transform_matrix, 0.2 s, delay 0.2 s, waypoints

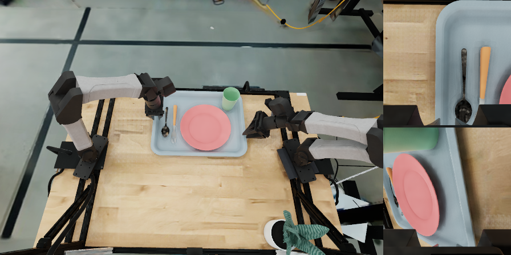R 102 -229 77, 17 65 -74, -21 -72 -67, 27. L 168 182 96, 24 2 -97, 3 -100 -2, 22. Camera -265 35 927, 43 -2 -90, 1 -100 2
right matrix: 0.964 -0.208 0.166 0.102 -0.266 -0.715 0.646 -0.229 -0.015 -0.667 -0.745 0.077; gripper: 0.027
left matrix: 0.970 0.027 0.241 0.168 0.022 -0.999 0.023 0.182 0.242 -0.017 -0.970 0.096; gripper: 0.022

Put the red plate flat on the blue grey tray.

right matrix: 0.964 -0.177 0.199 0.110 -0.266 -0.659 0.704 -0.221 0.007 -0.731 -0.682 0.100; gripper: 0.026
left matrix: 0.966 0.026 0.256 0.165 0.023 -1.000 0.018 0.186 0.256 -0.011 -0.967 0.102
